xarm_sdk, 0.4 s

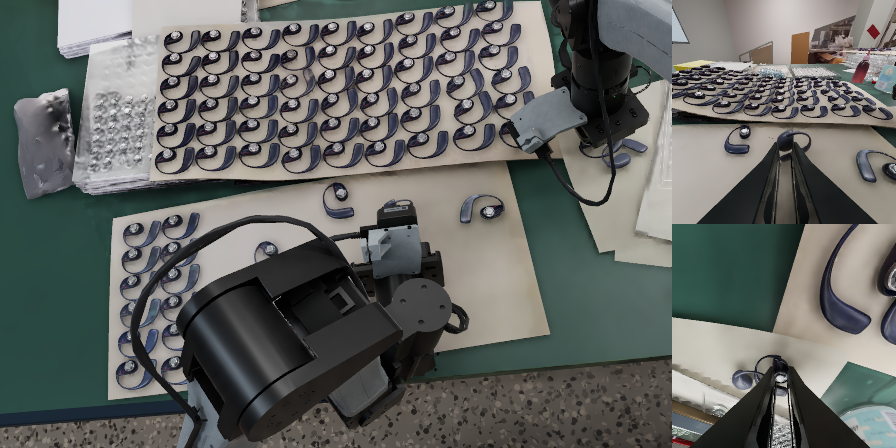R 408 -225 18, 0 -13 -99, 95 30 -4, 15. L 321 34 39, 98 4 -17, 4 -100 -1, 15. Camera 7 -22 732, 41 16 -90, -4 -98 -20
right.set_servo_cartesian([408.1, -225.3, 18.1, -177.6, 7.0, 107.6])
right.set_gripper_position(133)
left.set_servo_cartesian([320.5, 33.7, 39.0, -175.9, -79.9, -2.0])
left.set_gripper_position(132)

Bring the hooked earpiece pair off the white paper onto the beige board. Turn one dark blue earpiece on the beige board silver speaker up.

right.set_servo_cartesian([408.3, -225.3, 18.2, -177.7, 7.0, 107.6])
right.set_gripper_position(92)
left.set_servo_cartesian([310.0, 33.4, 32.0, -173.4, -79.1, -3.5])
left.set_gripper_position(114)
